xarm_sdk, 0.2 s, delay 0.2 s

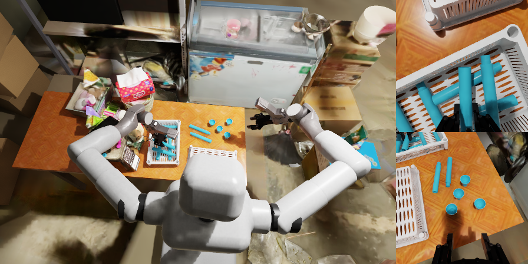R 510 -217 181, 20 63 -75, 95 -31 0, 45. L 416 242 48, -10 -29 -95, -94 33 0, 19. Camera -125 30 1257, 46 2 -89, 7 -100 1
right.set_servo_cartesian([509.6, -216.6, 180.7, -179.7, -41.8, 71.7])
right.set_gripper_position(549)
left.set_servo_cartesian([416.2, 242.1, 47.8, 179.9, -17.8, -109.3])
left.set_gripper_position(229)

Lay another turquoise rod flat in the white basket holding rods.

right.set_servo_cartesian([509.6, -216.9, 180.6, -179.7, -41.9, 71.7])
left.set_servo_cartesian([418.3, 241.8, 50.9, 180.2, -17.8, -109.2])
left.set_gripper_position(77)
